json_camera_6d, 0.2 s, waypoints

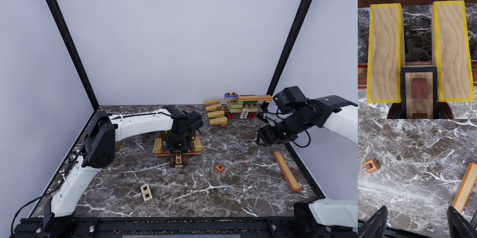R 331 83 621, -11 46 88, 96 -17 21, 63. L -4 148 743, -1 59 81, 100 -3 4, 31. Camera 660, -1 -76 -65
{"right": {"position": [0.331, 0.083, 0.621], "rotation": [-0.243, -0.873, 0.424, 0.963, -0.165, 0.211], "gripper": 0.063}, "left": {"position": [-0.004, 0.148, 0.743], "rotation": [-0.049, -0.805, 0.591, 0.999, -0.033, 0.038], "gripper": 0.031}}

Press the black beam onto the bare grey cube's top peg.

{"right": {"position": [0.336, 0.075, 0.615], "rotation": [-0.256, -0.875, 0.411, 0.961, -0.186, 0.204], "gripper": 0.064}, "left": {"position": [0.000, 0.161, 0.754], "rotation": [-0.051, -0.794, 0.606, 0.999, -0.039, 0.032], "gripper": 0.000}}
